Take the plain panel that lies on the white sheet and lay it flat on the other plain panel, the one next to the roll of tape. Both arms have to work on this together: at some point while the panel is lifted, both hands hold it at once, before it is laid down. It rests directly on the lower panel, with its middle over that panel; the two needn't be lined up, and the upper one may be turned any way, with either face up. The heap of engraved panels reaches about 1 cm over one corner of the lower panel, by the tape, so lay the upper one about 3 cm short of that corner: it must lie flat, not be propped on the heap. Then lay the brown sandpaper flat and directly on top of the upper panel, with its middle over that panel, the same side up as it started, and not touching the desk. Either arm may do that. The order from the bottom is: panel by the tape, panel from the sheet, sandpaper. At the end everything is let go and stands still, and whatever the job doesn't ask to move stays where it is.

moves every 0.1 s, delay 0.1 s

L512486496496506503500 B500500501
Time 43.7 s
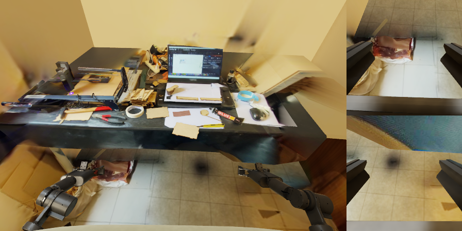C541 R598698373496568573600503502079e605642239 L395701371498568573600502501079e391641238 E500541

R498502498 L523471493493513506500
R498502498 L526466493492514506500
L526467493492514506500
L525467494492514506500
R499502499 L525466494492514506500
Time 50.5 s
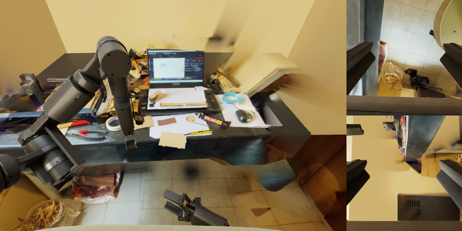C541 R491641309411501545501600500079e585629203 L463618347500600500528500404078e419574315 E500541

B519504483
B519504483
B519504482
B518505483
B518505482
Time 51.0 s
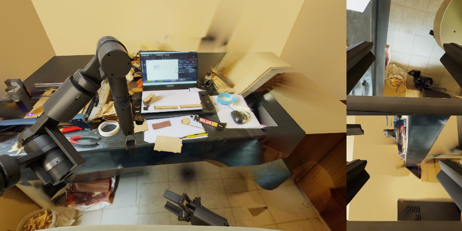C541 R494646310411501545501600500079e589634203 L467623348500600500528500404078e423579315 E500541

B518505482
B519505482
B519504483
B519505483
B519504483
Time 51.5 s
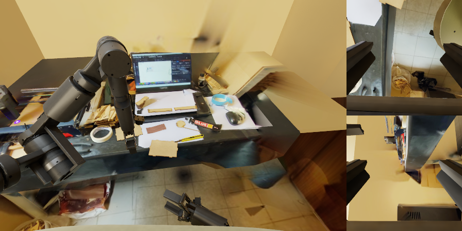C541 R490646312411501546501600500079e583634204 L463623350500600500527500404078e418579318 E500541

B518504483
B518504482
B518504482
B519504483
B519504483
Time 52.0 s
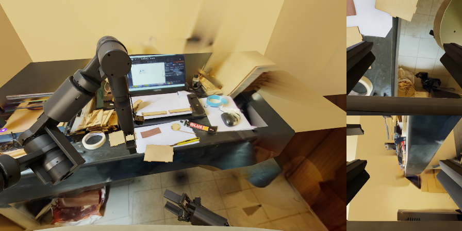C542 R496648308411501545501600500079e592636202 L468625346500600500528500404078e424581313 E500541

B519504483
B519504483
B519503482
B519503482
B519503482
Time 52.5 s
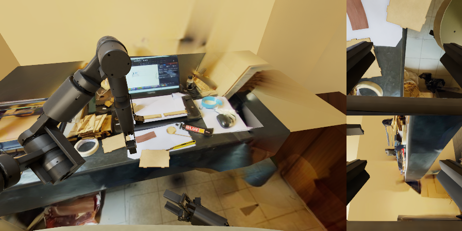C541 R490647312411501546501600500079e584634205 L462624350500600500527500404078e418580317 E500541

B519503483
B519503483
B519502483
B519502483
B519502482
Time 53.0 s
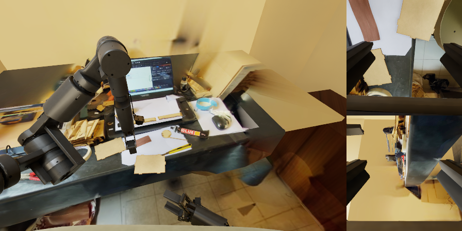C541 R494644307411501545501600500079e589632200 L466621344500600500528500404078e422577312 E500541

B519503482
B519503483
B519503483
B519502483
B519502482
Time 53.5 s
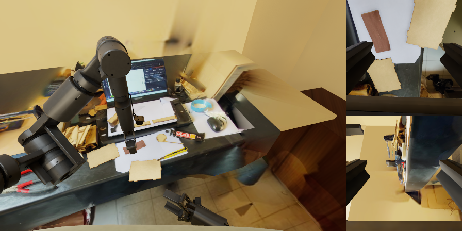C541 R494648310411501546501600500079e588636202 L466625348500600500527500404078e422581316 E500541

B519502482
B519503482
B519503483
B519503483
B519503483
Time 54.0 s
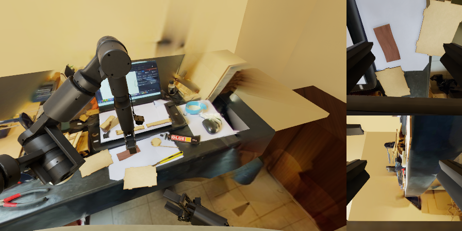C542 R492647308411501546501600500079e586634200 L465624346500600500527500404078e420580313 E500541

B514502487
B509501492
hold
hold
hold
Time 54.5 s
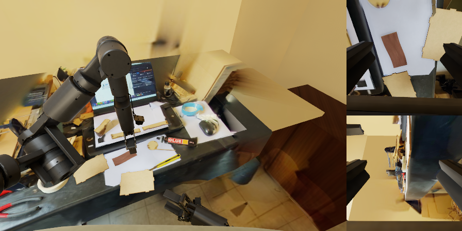C542 R492646309411501545501600500079e586634203 L464623347500600500528500404078e420579314 E500541

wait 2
R500500501500500501490 L502496496500504500493
R499501502500499501490 L504493491500507500493
R499501503500499500492 L505492490500508500494
R499500503 L505492490500508500500e492490504
R499500502 L504494491500506500500e489489505
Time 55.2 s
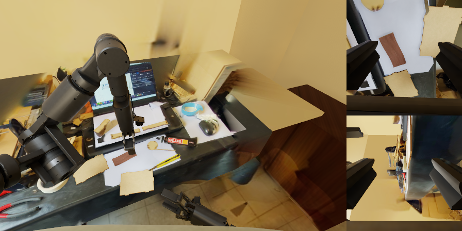C542 R491646310410500545500600501066e586634204 L466620343500600500517500401070e420578315 E500541

R499501502500500500493 L503493492501507500495
R499501503500500500493 L504492491500508500495
R499501503500499500494 L504492490500508500500
R499501503 L505492490500508500500
R499500502 L504494492500507500500e495489503
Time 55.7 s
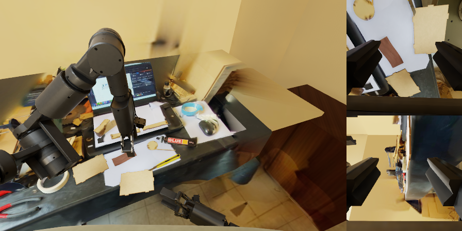C542 R491646312410500544500600501058e586635206 L467616338500600500503500400065e419574316 E500541

R499501502500500501492 L504493492500507500494e493488504
R499501503500500501492 L504492490500508500494
R499500503500499500494 L505492490500508500500
R499501503 L505492490500508500500
R499501502 L504493492500506500500
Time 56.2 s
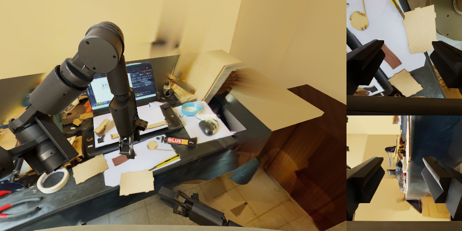C542 R490647313410500543500600500048e586635208 L470612333500600500489500401058e419570317 E500541

R499500502500500500493 L504494492500506500495e498491502
R499501502500500500493 L504493491500507500495e498491502
R499501502500499500494 L503493492500507500500
R499500502 L503494493500506500500
R499500502 L503495494500505500500
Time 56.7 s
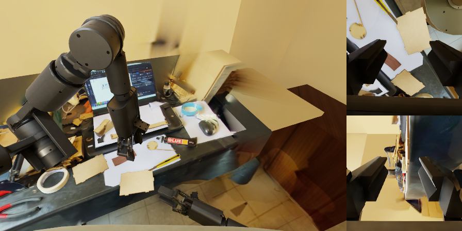C542 R489647314409500542500600500040e586636209 L471609329500600500477500403053e420566317 E500541

R500501502 L503495494500504500500
L502496495500503500500
R499500501500500501492 L502497496500504500494
R499501501500500501492 L502497496500504500494
R500500501500500500494 L502497496501503500500
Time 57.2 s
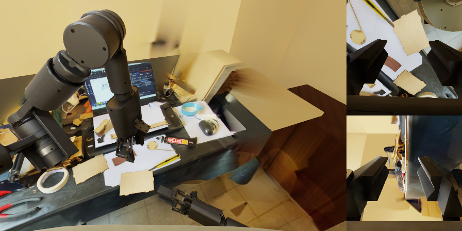C542 R489648314409500542500600500034e586636210 L473607327500600500470500404049e421565317 E500541

R500500501 L502497496500503500500e498494501
L502497497e498494501
R500500501 L501497497500502500500
R500500501 L501498497501503500500
R499500501 L501498498
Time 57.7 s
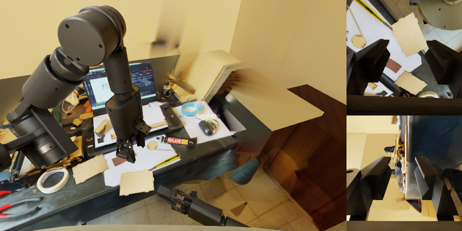C542 R489647315409500542500600500030e586636211 L474605325501600501465501406046e421563317 E500541

L501498498500502500500
R500500501 L501498497
L501498498500502500500
R499500501 L501498498
R499501501 L501499497500502500500
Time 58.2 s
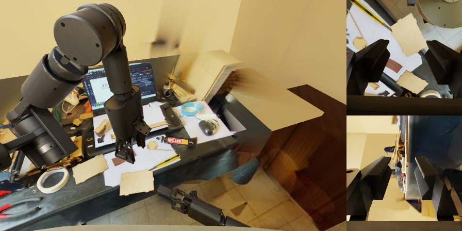C542 R489647315409500542500600500030e586636211 L474604323500600501462501408046e422563317 E500541

R500500501 L501499498
L501498498500502500500
R500501501500499500500 L501498498
L501498498500501500500
hold
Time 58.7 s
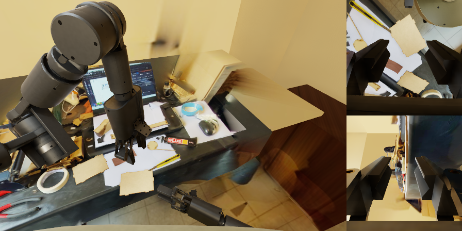C542 R489648316409500542500600501030e585636212 L475603322500600501459501409046e422562317 E500541

hold
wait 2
R496500501 L495500501
R493500502 L489500501
R493501502 L488500501
R494501502500501500500 L490500502500501500500
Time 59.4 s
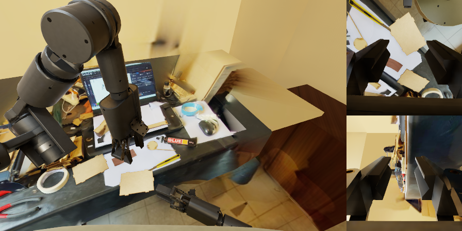C542 R487648316409500541500600500030e584636213 L472602322500600501458502409046e421562317 E500541

R494500502 L491500502
R494500502 L491501501
R496500501 L493501501e490497502
R497500501 L494500501e491496502
R497500501 L494499501
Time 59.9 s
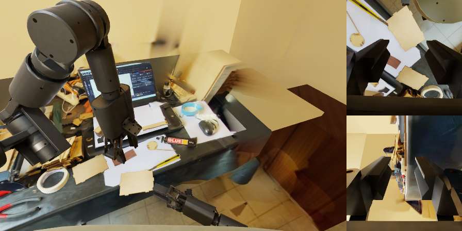C542 R485648317409500542500600500030e582636213 L467603323501600501458501409046e416563318 E500541

R497500501 L494500501
R497500502 L495500501
R498500501 L495500501
R498500501 L496500501
R498500501 L496500500
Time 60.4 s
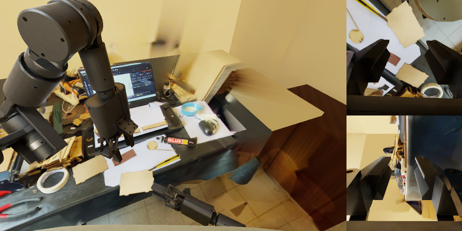C542 R483648317409500542500600500030e581636214 L465603324501600501458501409046e414563318 E500541

R498500501 L496500500
Re505501502 L497500501
R498500501e506501502 L497500501
L497500500
R499500501 L497500500
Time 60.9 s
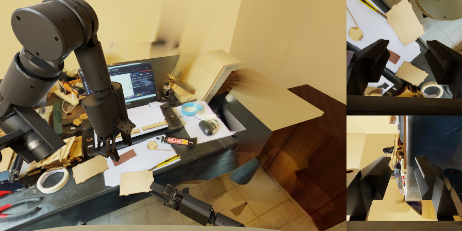C542 R482648318409500542500600500030e582636215 L463602324501600501458502409046e412563318 E500541

R498500501 L497500501500501500500
R498499501 L497500501
L497500500
R499500501 L496500500
R498500501 L497500500
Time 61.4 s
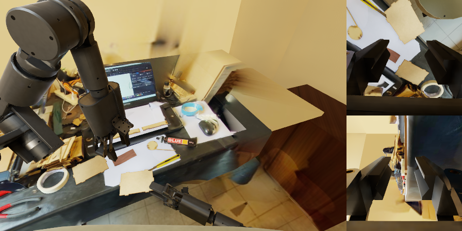C542 R482648318409500542500600500030e582636215 L461602324501600502457502410046e411563318 E500541

L498500500
R499500500500501500470
R500500500500501500470
R500500500500500500482e506502502
Re506502503
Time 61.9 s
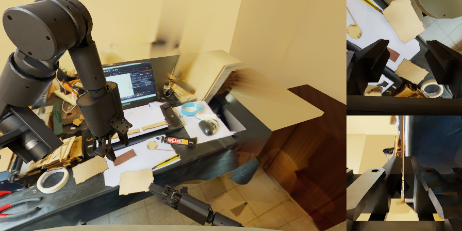C542 R481648318410500543500600500002e581636215 L461602324500600502457502410046e410563319 E500541

hold
hold
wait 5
R500494500503500499498
R500488500505500498498
R497487500511500495498
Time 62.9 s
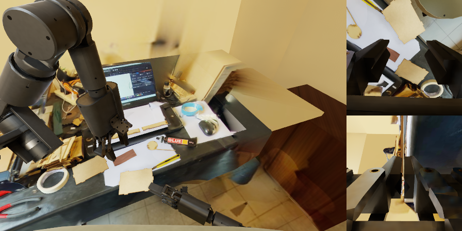C542 R481645319410499543501600504002e583637216 L461602324500600501457502410046e410563319 E500541

R494488501516500492498
R494488501516500492498
R494487501517500492498
R494488501517500492498
R494488501517500493498
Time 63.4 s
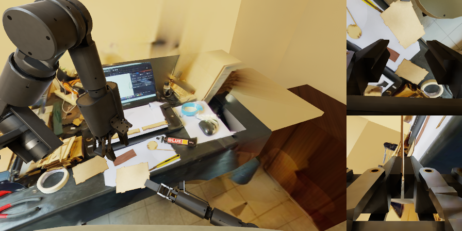C542 R478640319410500543515593532002e583637216 L461602324500600501457502410046e410563319 E500541

R494488501517500493498
R494488501516500492498
R495489501516500492498
R495490501517500492498
R495491500517500492498
